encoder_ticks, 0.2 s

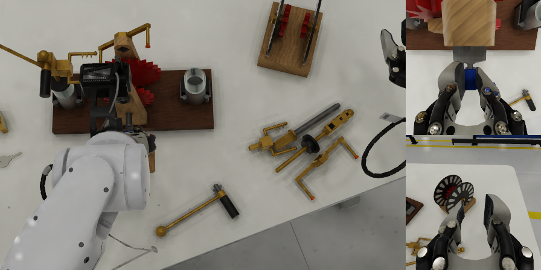R joints -1 -13 -37 -113 3 26 -30, 499 -323 205, 97 14 -22, 15 -99 0, 30. L joints 51 -69 -39 -90 53 31 -67, 504 80 80, 48 -13 -87, -25 -97 1, 17. Camera 204 50 925, 30 -9 -95, -29 -96 0
2042,1903,1622,767,2077,2342,1712,30,2630,1263,1599,1023,2647,2404,1282,17

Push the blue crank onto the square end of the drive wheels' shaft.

2042,1903,1622,767,2077,2342,1712,30,2621,1257,1599,1036,2644,2400,1287,0
